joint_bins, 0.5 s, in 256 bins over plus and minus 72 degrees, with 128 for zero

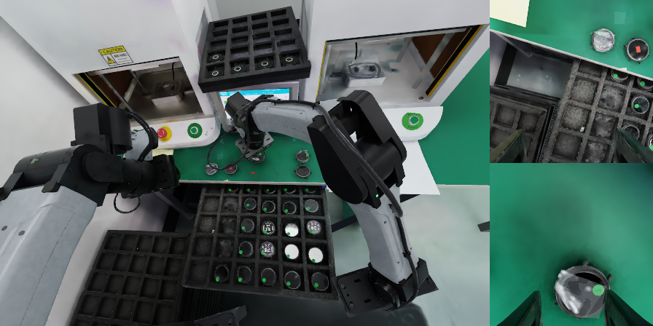R joints 23 127 99 -46 2 4, 451 -45 47, 26 8 -96, 32 -95 1, 44. L joints -8 81 78 -60 -3 -5, 334 190 223, 45 -2 -89, -4 -100 0, 60. Camera 59 -1 607, 54 -1 -84, -25 -96 -15

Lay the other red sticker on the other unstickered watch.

127 130 130 118 110 56 61 128 128 128 128 128 128 157
